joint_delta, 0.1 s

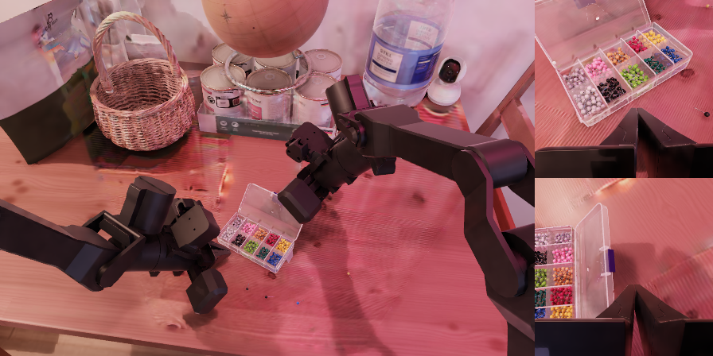R joints 22 123 92 -34 -21 -32, 439 -53 77, 23 48 -84, 87 -50 -5, 0. L joints -28 104 35 26 20 21, 322 68 28, 45 -62 -65, -83 -56 -4, 0. Camera -34 -50 632, 66 8 -75, 12 -99 0

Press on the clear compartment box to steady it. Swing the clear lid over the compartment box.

R500505499510501500500 L497506503504498501500
